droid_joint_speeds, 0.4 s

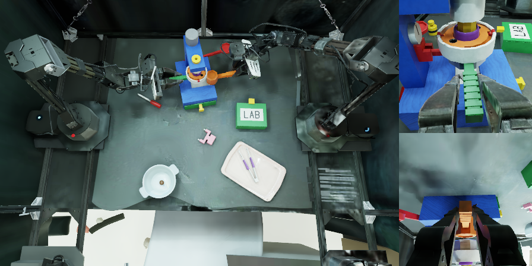R joints -45 4 31 44 44 -85, 202 -120 84, -13 55 -82, -98 -20 3, 16. L joints 34 6 61 25 -56 -9, 160 88 115, 21 -95 -22, -98 -21 0, 16. Camera -300 20 983, 27 -1 -96, 1 -100 1

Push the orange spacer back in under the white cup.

[0.06, 0.04, -0.06, -0.02, -0.02, 0.08, 1.00, 0.00, 0.00, 0.00, 0.00, 0.00, 0.00, 1.00]
